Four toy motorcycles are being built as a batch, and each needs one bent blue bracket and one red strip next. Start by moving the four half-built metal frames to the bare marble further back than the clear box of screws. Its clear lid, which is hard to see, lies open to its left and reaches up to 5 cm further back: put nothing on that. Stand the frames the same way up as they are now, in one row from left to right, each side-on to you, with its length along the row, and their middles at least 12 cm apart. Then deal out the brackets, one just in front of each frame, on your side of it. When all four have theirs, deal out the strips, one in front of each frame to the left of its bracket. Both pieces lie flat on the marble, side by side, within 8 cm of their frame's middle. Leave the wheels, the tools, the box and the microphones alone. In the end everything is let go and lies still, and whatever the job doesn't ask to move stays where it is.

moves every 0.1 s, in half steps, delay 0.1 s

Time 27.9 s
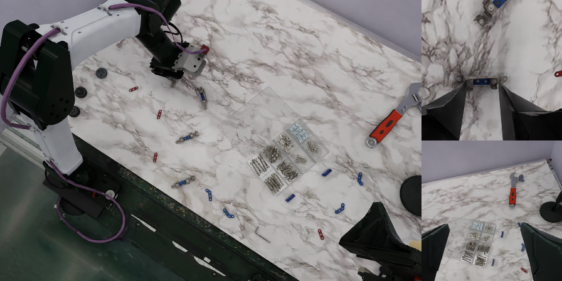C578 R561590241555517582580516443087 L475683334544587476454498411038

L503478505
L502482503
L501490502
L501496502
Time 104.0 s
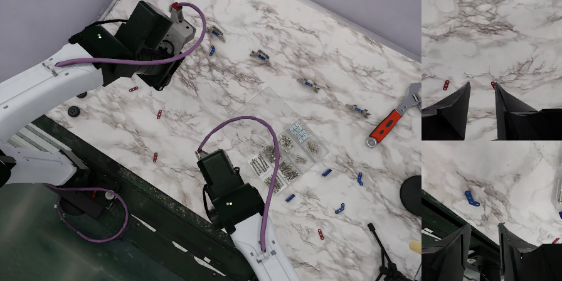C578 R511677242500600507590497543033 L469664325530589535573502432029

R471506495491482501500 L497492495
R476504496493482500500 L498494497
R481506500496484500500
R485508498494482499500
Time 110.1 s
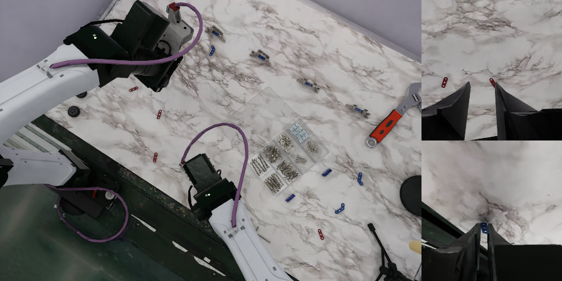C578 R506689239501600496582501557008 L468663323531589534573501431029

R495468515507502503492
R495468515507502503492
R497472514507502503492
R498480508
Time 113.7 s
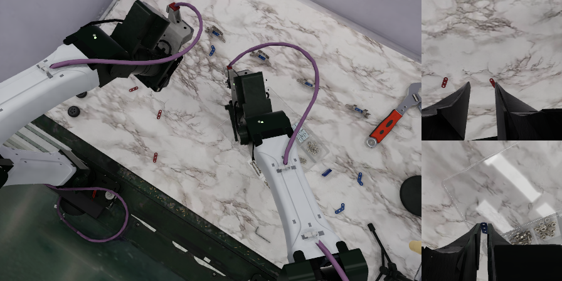C578 R519676295493592538597497523008 L468663323531589534573501431029

R532492617528516503493
R534492616528518503493
R532490617528518503493
R532492617528518503493
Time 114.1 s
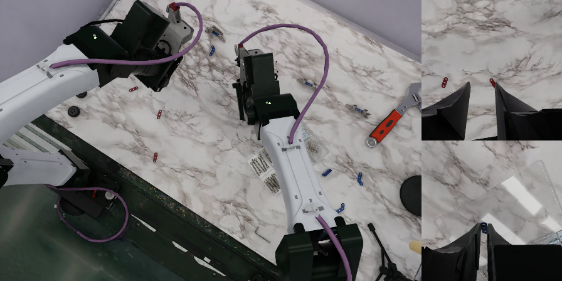C578 R522676309494588547599498516008 L468663323531589534573501431029

R533490614528518503493
R535492615528518503493
R535494611525518503493
R529494586522514500493
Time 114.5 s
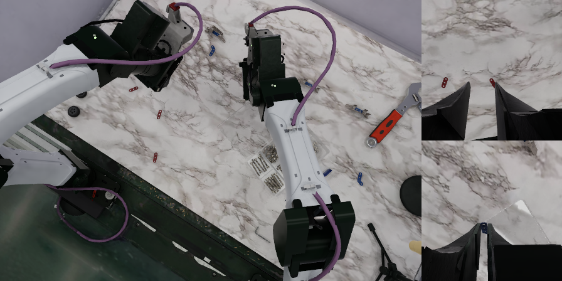C578 R526676326496583556600500508008 L468663323531589534573501431029

R527504573520514501493
R523512559517514501493
R525512565520514501493
R524508560519512500493
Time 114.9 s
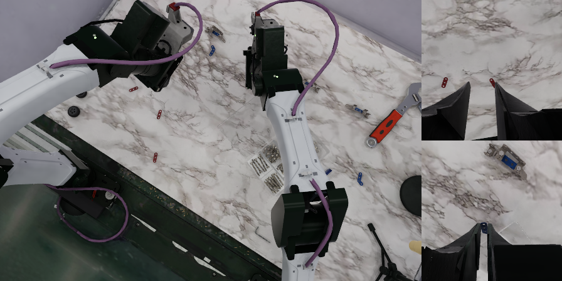C578 R528679333497580560600501503008 L468663323531589534573501431029

R521508548518510498493
R520506539515508498493
R516504537515506498493
R516510532513504499493
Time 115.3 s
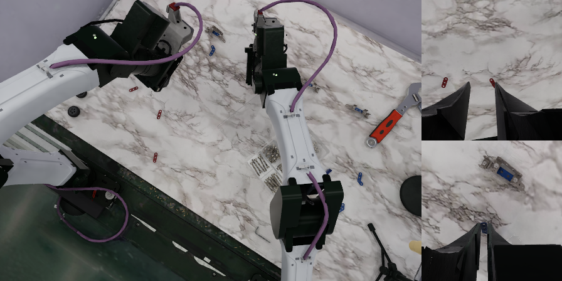C578 R528681335498579561600502501008 L468663323531589534573501431029

R516516528512504497493
R516516525511504498493
R517518523511504498493
R516522518508504497493
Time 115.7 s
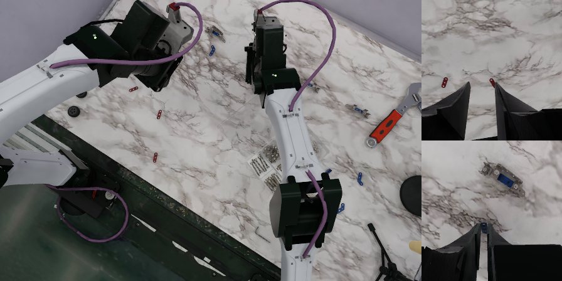C578 R528682337498577563600502501008 L468663323531589534573501431029

R516524514505504497493
R518520513505504497493
R518518513505504497493
R518514513505504497493
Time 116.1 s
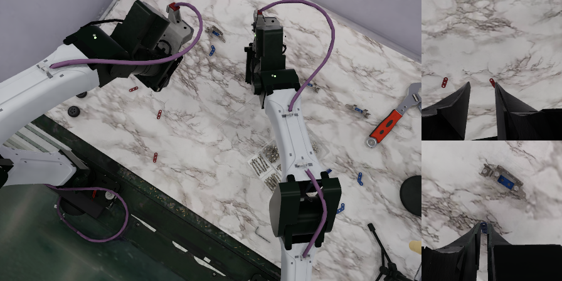C578 R528683338498577564600502501008 L468663323531589534573501431029

R518516513505504497493
R515514509503504498493
R512512507
R505504504
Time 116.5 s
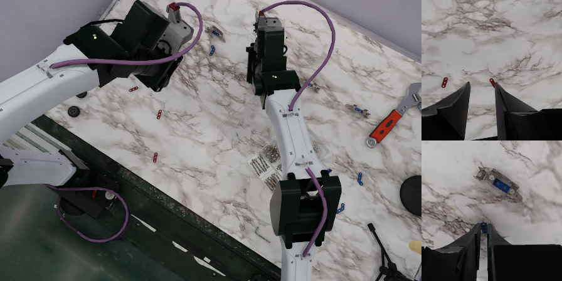C578 R530684339499576565600501500008 L468663323531589534573501431029

hold
hold
hold
hold
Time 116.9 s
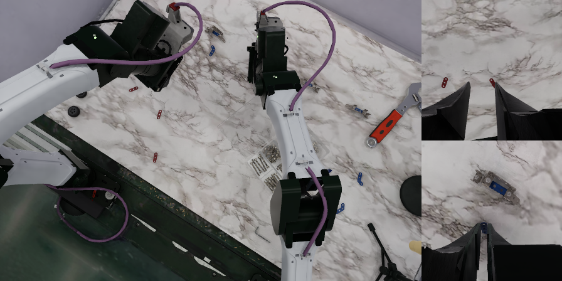C578 R531684339500575566600501499008 L468663323531589534573501431029

R499502498500500500523
R499502498500500500523
R499502498500500500520
R498496501
R498494501
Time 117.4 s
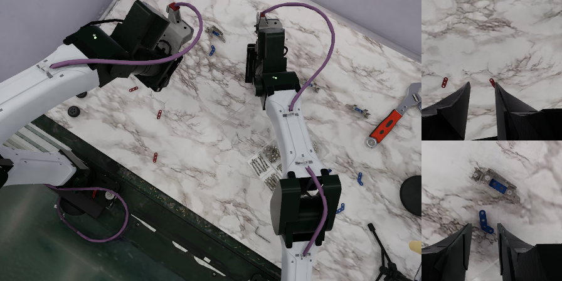C578 R531686339500576565600501499030 L468663323531589534573501431029

R498494501
R498494501
R498476501
R498458501
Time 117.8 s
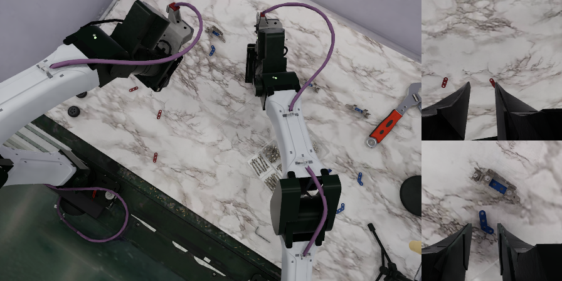C578 R531686339500576565600501499030 L468663323531589534573501431029

R506436487493510504500
R514414474488520508500
R526414452485526510500
R539436428480528510500
R550460404479528511500
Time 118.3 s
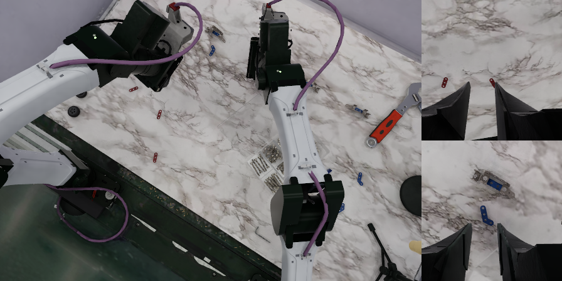C578 R532679337502578562600503492030 L468663323531589534573501431029

R554458399482526509500
R551448406489526509500
R547444418494524509500
R542448421494524509500
